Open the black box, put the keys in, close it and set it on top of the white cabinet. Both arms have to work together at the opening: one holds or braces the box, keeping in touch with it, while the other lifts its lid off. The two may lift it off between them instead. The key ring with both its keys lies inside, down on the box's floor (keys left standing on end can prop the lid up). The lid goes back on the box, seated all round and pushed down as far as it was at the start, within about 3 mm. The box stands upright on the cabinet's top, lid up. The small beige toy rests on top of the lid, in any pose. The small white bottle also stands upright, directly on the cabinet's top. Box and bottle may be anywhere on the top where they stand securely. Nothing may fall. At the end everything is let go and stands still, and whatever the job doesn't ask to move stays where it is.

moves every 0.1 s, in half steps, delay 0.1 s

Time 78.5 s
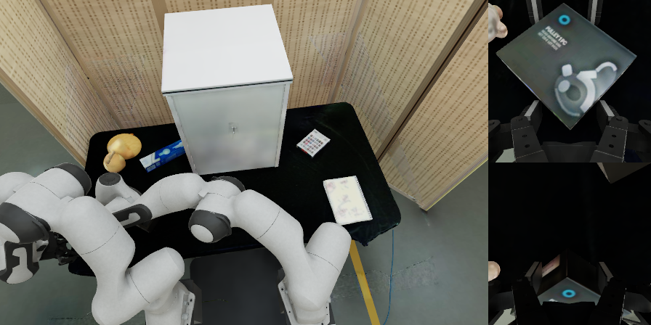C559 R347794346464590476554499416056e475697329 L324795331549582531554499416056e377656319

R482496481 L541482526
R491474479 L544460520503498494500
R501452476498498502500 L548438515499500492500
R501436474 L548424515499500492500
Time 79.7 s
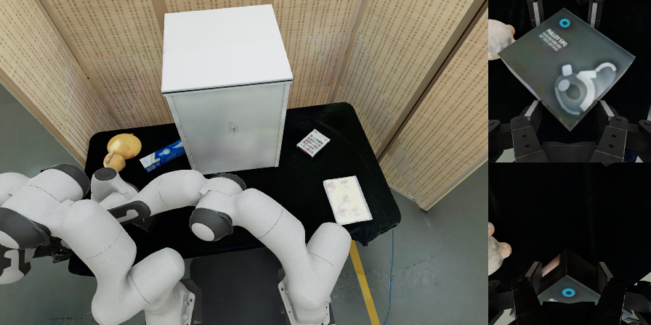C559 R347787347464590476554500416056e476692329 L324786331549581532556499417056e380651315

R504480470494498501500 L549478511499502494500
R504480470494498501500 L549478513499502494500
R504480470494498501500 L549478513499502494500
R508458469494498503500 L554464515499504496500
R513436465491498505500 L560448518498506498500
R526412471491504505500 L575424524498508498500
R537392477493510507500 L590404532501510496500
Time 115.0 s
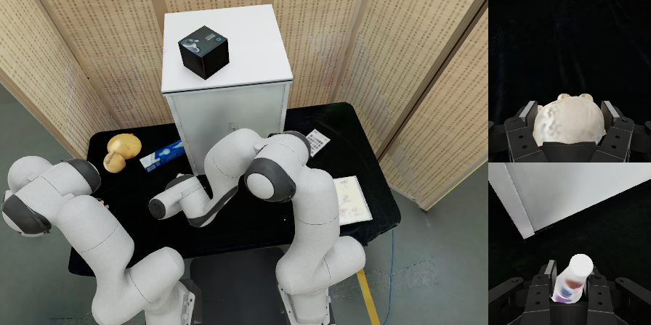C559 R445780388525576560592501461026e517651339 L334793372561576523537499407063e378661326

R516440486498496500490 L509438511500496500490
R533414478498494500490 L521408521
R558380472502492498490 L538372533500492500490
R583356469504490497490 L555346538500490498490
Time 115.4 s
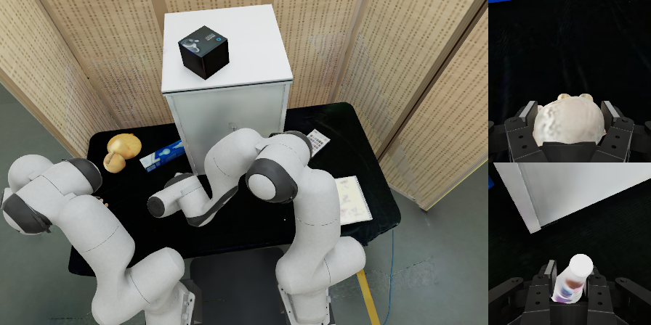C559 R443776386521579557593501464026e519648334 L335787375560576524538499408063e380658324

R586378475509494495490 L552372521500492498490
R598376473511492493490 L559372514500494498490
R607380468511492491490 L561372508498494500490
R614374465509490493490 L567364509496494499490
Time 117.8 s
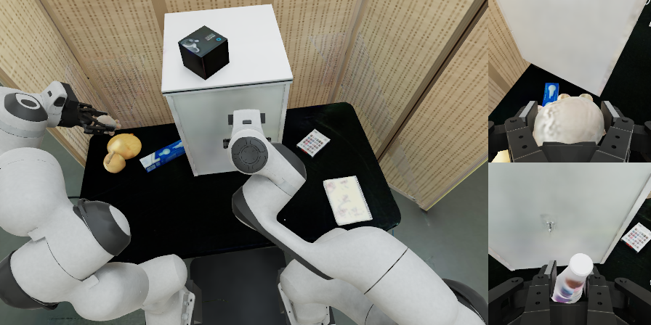C559 R499673377496576565600500506026e579651249 L384682405555573540559499419063e417630280

R568386493496482499490 L570368493493488507490
R563386498496480499490 L570370493493488509490
R558388502496480501490 L572370493493488509490
R551390509496478501490 L574372492493488509490
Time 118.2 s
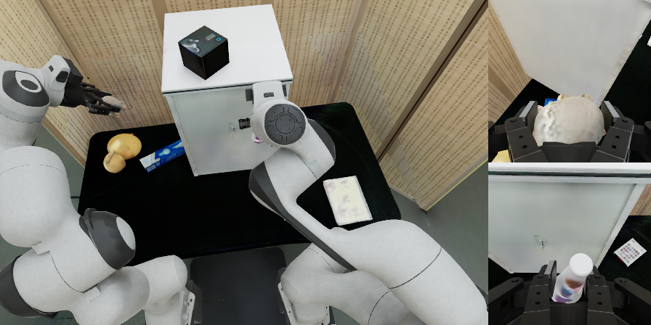C559 R510653381489575566599500516026e584652252 L397661408553573543564499423063e420630277

R544392516494478501490 L576374492493486509490
R535396527492476501490 L578378492493486509490
R527400538492476499490 L580380493495484509490
R520404549492476499490 L583384495495484509490
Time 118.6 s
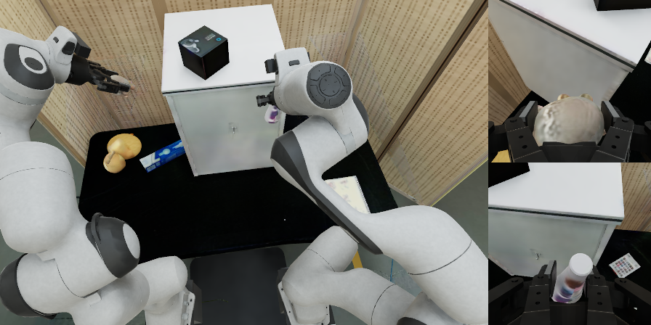C559 R518637388482574564596500527026e585648259 L410643411551573545568498426063e422630276

R515408556492476499490 L587386496495484509490
R506422557492478501490 L581402495495486509490
R501434555492480501490 L573414496495486509490
R498444548494482501490 L565428497495486509490
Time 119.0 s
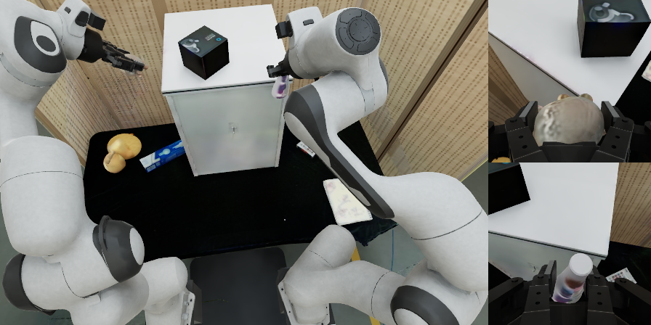C559 R520627399477575562594499535026e583643269 L423630413549573547571498429063e423630277

R494454548494482501490 L562438502495486509490
R491460549494484501490 L563442509495486509490
R491464551494484501490 L566444517495486509490
R486474559494484503490 L569450523497486510490
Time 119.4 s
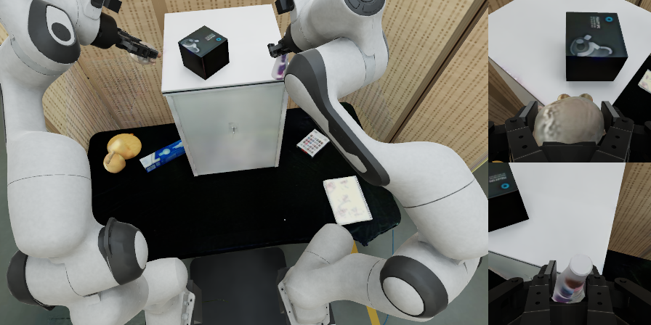C559 R519622410474575560591498541026e579638279 L434622413547574548573497432063e424630278

R481484564494486503490 L573454528497488508490
R479490566496486503490 L575458530499488508490
R478498562497488504490 L566466531499488508490
R477502551497490504490 L555474528499488508490
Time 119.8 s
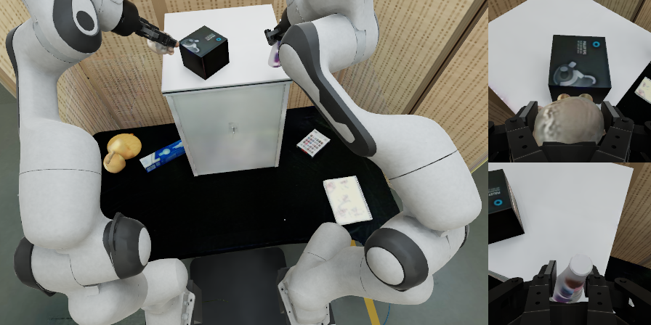C559 R516623423472577557588498547026e573635289 L448617417545575548575497434063e425630283

R481504540497492506490 L541478524501488508490
R486502528499494506490 L530480520501490508490
R489498519499494508490 L522482515501490508490
R495492505499494508490 L513482510501490506490
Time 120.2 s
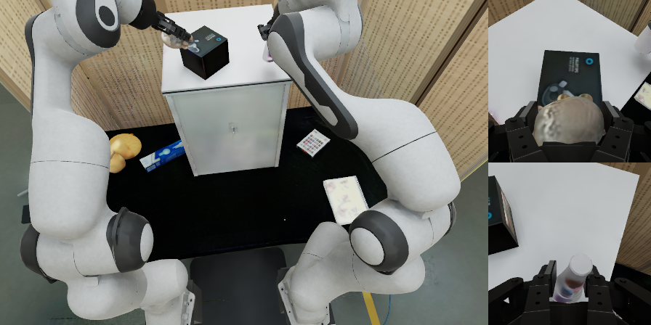C559 R513626430472577557588497547026e569633294 L454617420544575549576497435063e425631286

R498494500499494508490 L509484509501490506490
R500496498499496508490 L507486507501492506490
R498500498499496508490 L509488507501492508490
R498502498499496510490 L511490508501492508490
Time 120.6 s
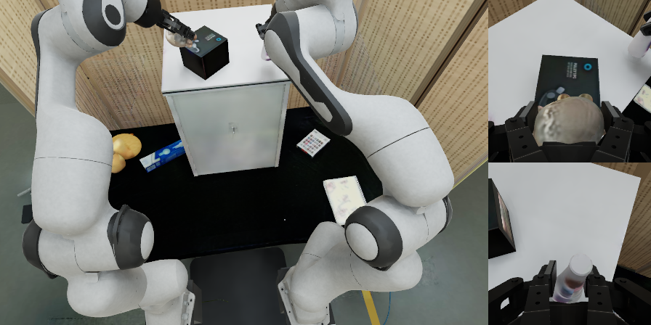C559 R512627432472577557588496548026e567633295 L456617422544575549577496436063e425631288

R496506499497496510490 L511490510503490508490
R496506497497494510490 L511488510503492506490
R499504494497494508490 L505486505503492506490
R501500490499494508490 L500486502501492506490
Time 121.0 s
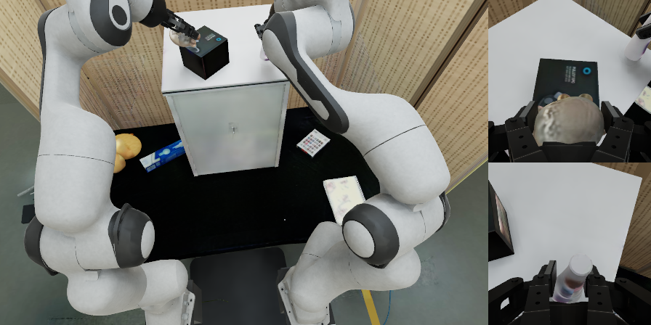C559 R511628433472577557588497548026e566633296 L458618423544575549577497436063e425631289

R502496488499496508490 L496486499501492506490
R502494486499496510490 L496484497501492508490
R504496484499496510490 L496484497501492508490
R504496484499496510490 L496484497501492508490
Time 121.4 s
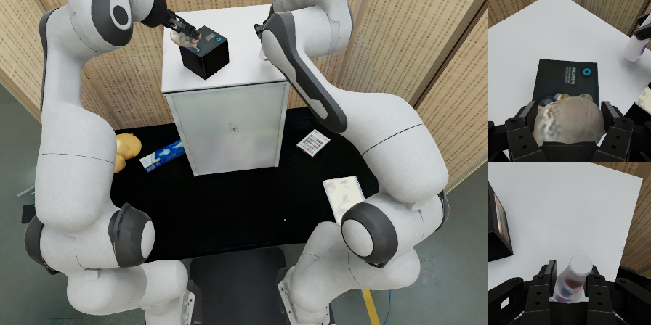C559 R511628434472577557588496548026e566633296 L458618423544575549577497436063e425631289

R504496484499496510490 L496484497501492506490
R504496484497496510490 L496486497501492506490
R504498484497496510490 L498486498501494506490
R504498484497496510490 L496490499501494506490
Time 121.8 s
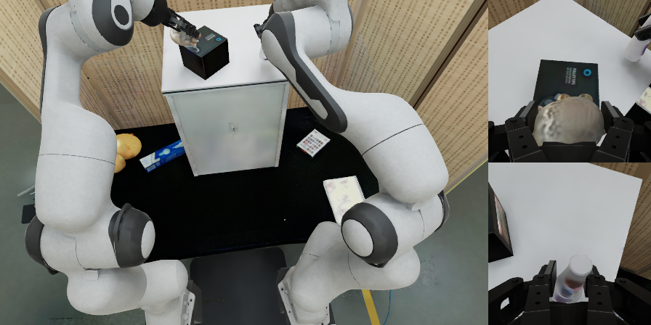C559 R511628434472577557588496548026e566633296 L458617423543576550578497437063e425631289

R504498484497496510490 L496492499501494506490
R502498484497496510490 L496492499501496504490
R502496482497496510490 L496492499501496504490
R504496484499496506490 L496490499501496504490
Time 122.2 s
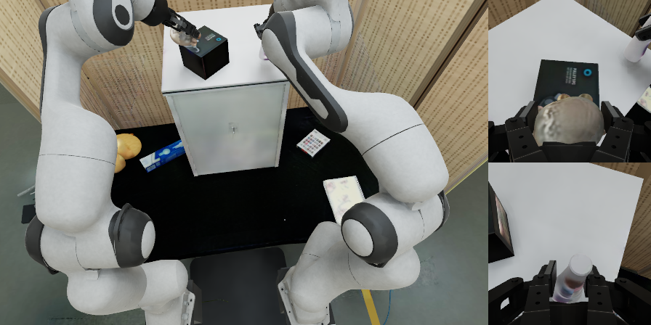C559 R511628434471577557588498548026e566633296 L458617423542576550578498437063e425631289

R506496485499496506490 L496490499501496504490
R506496485499496506490 L496490499501496504490
R506496485499496506490 L496490499501496504490
R506496485499496506490 L496490499501496504490
R506496485499496506490 L498492500
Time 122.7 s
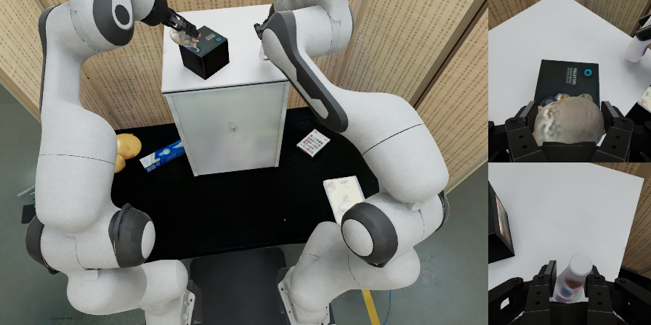C559 R511628434471577557588498548026e566633296 L458617423541576550578499438063e426631289

R506496485499496506490 L498494500
R508498487
R506500489
R503504490 L496502499
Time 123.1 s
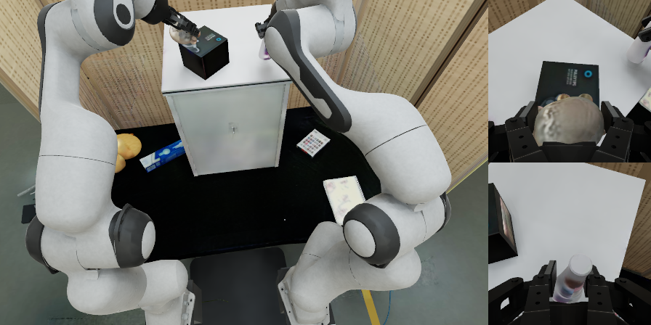C559 R511627433468576556587500549026e567633296 L458616423541576551579499438063e426631289

R501508490 L496502499
R501508492
R501508492
R501506492
R501506492
R504514484500498498490 L508504515
R505520478501498494490 L518508529
R505522480503498490490 L532512549
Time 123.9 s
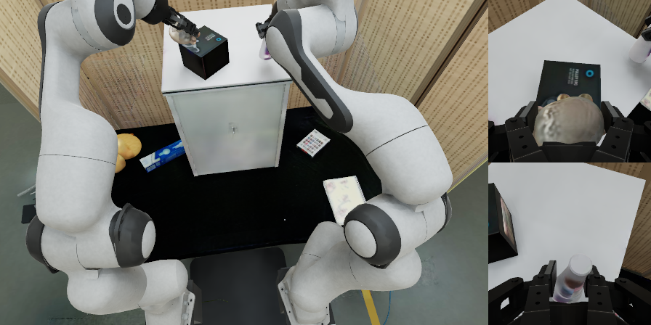C559 R511627432468577556587500550026e567633295 L458617424540576551579500439063e426631291

R506520483508500487490 L542514564
R510514487508502489490 L533510555
R512514489508502487490 L533508553
R513514492508502487490 L532506547
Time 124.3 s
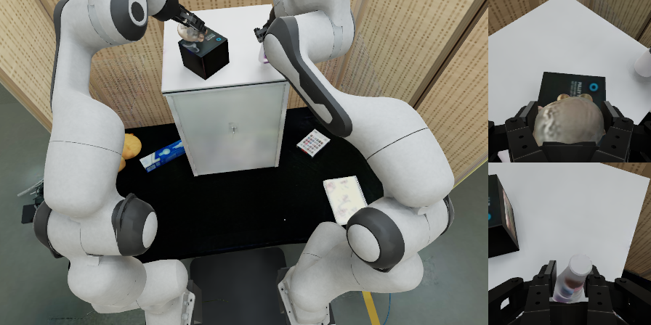C559 R510629431470577557586496551026e568633294 L463620432539577551579499439063e425632298

R513514494508502487490 L529502538
R513522494507504491490 L527510528
R513528492505504491490 L522516517
R513530492505504493490 L515520510
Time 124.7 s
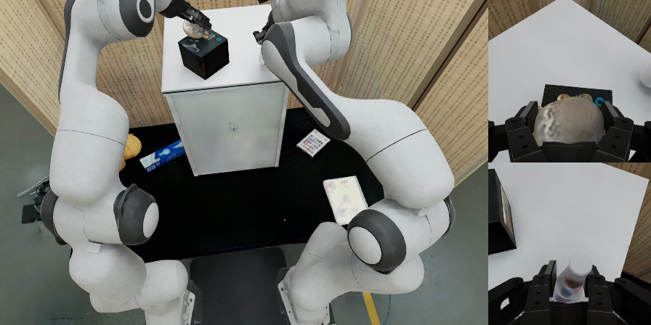C559 R510631431472576558586493551026e569633293 L465621436540577551579499439063e425633302

R513524490505504495490 L512516504
R513520490505504495490 L510520499
R513520490505504495490 L510524497
R513518490505504495490 L511524495
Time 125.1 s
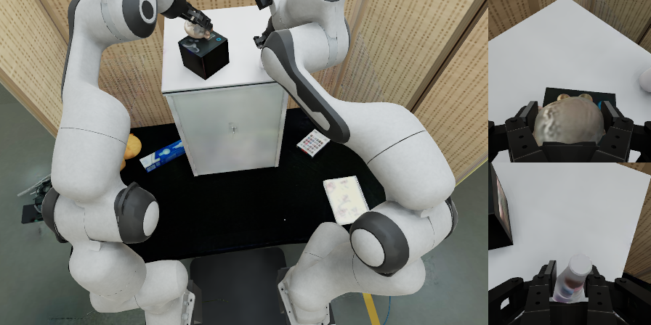C559 R511634431472576558585493551026e570634292 L465622437540576551579499439063e425633302

R512520489503504494490 L511526493
R512522489503504494490 L512526489
R511518491503504494490 L510522487
R511518491503506494490 L508518485
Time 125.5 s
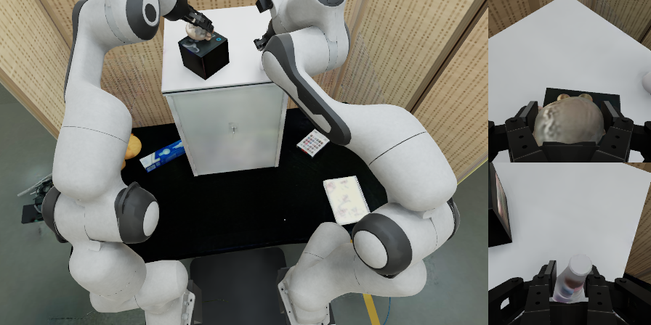C559 R511635431471576558585492552026e570634292 L466625439540576551580498440063e425633302

R511518491503506494490 L506512483
R511518491503506494490 L507510481
R511518491501506494490 L507510481
R511518493501506494490 L507510481
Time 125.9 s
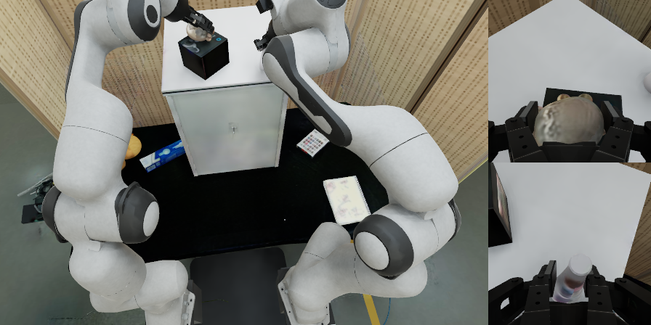C559 R511635431471575559585492552026e571634291 L466625439540576551580498440063e425633302

R511518493501506494490 L507510481
R511518493501506494490 L507510481
R511518493501506494490 L507512481
R511518493501506494490 L502516484
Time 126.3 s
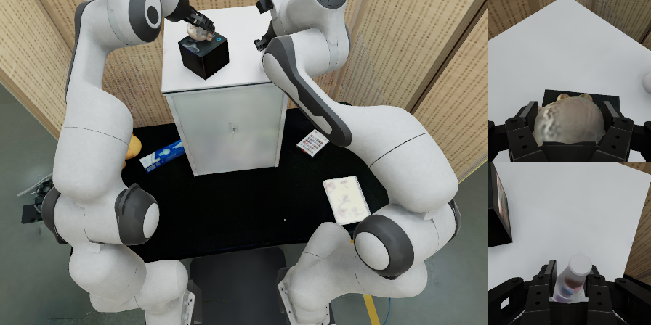C559 R511635431471575559585492552026e571634291 L467624437539576552579501439063e426633300

R511518493501506494490 L499518490
R511518493499506496490 L498518498
R511518493499504496490 L498520502
R511518495 L500518502
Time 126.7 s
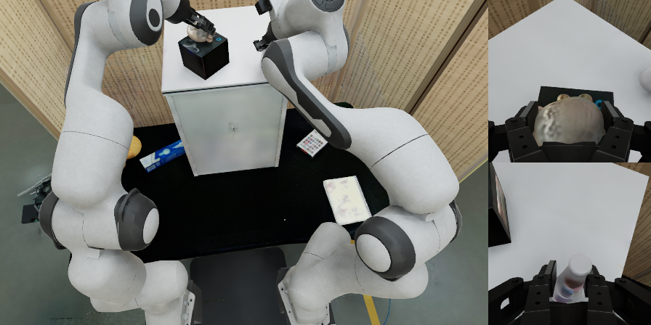C559 R511635431473575561586490550026e571634290 L467624436539576552579501439063e426632299

R511518495 L500518502
R509518495 L500518502
R509518495494502497490 L500516502
R508518497494502497490 L500516502
R508518497494502497490 L500516500
R508518497494502497490 L500516500
R508518497494502497490 L502516500
R508518497494502497490 L500516500
R508518497494502497490 L502516500
R508518497494502497490 L500516500
R508518497494502497490 L500516500
R508518497494502497490 L500516500
R508514497 L500520500
R506512499496502497490 L502522500
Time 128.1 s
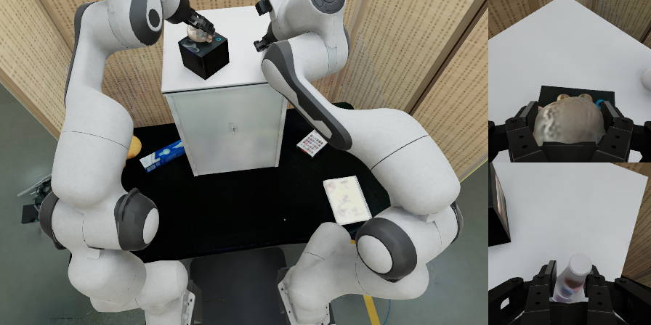C559 R511635431473574561586490550026e572634290 L466625436539576552579501439063e426632299

R504508501 L500522500
R502504502498500500490 L502520500
R502504502498500500534 L500518500496500499522
R502504502498500500534 L500518500496500499522
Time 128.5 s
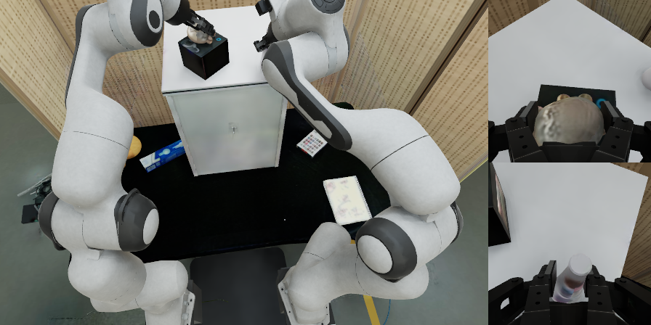C559 R511636431473574561586490551031e572634290 L466626437539576552579501439067e426632298

R502504502498500500534 L500516500496500499522
R502502502498500500524 L500516500496500499514
R502496502500500500512 L500514500
R500492502 L500512500
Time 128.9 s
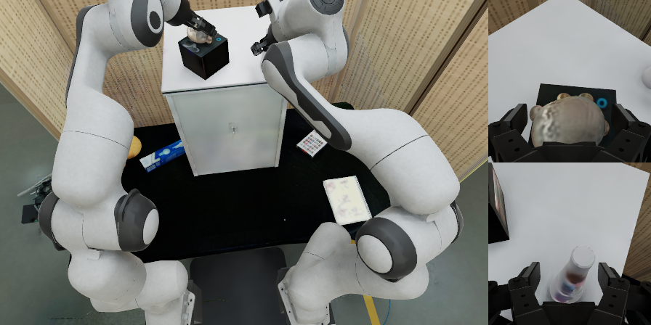C559 R511637431473575560586490550060e572634290 L466626437539576552579501439084e426632298

R500492500 L500512500
R500492500 L500510500
R500492500 L500508500
R500492500 L502506500
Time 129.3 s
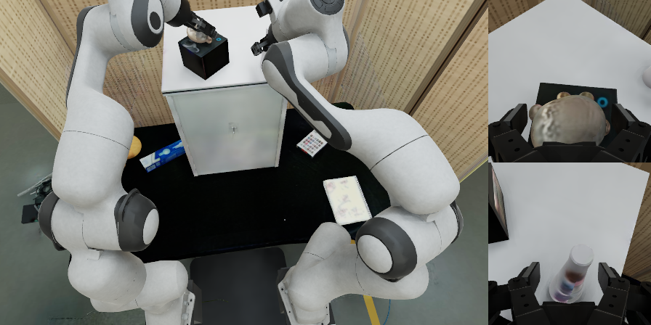C559 R511636431473575561586490550060e572634290 L466627437539576552579500439084e426632298

R500492500 L502506500
R500492500 L502506500
R503480492 L495492493
R508466485500502500500 L490478485
R513452478 L483462478
R516444470498502498500 L480450469
R519436464 L479434465
R519430462497504496500 L477426465
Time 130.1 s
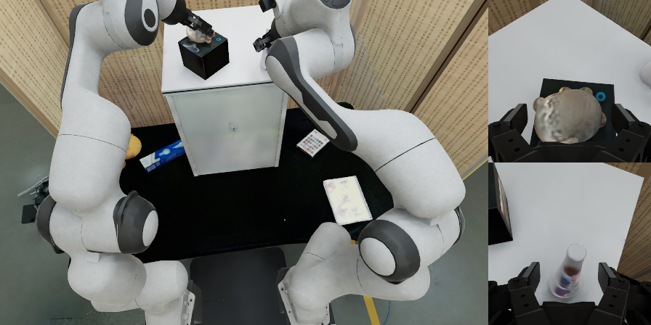C559 R514629427473575561586490550060e573635289 L463620432538576552580501439084e426632297

R519422462 L476418469
R517418462 L476414470
R512426469 L478424481
R509440475 L483438492
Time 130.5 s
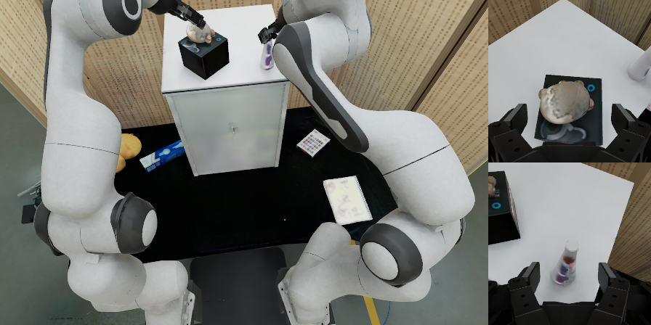C559 R516619421473575561586490550060e573635288 L460610425538576552579502439084e425632297

R504462486 L487464510
R499482496 L491484521
R494492501 L493496525
R491498505 L493500525
